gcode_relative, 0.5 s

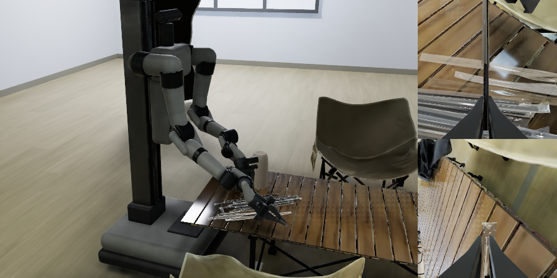R 613 -291 59, 87 -2 -50, -46 -42 -78, 7. L 450 -130 80, 53 -50 -68, -69 -72 -1, 4. Base. Camera 867 -1674 875, -34 88 -34, 93 36 0

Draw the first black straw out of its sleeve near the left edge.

T1 G91 G1 X1.8 Y-6.7 Z4.8 A-0.7 B-0.5 C-0.4 S3.1
T2 G91 G1 X-18.4 Y13.4 Z-6.2 A0.2 B0.5 C0.1 S0.7
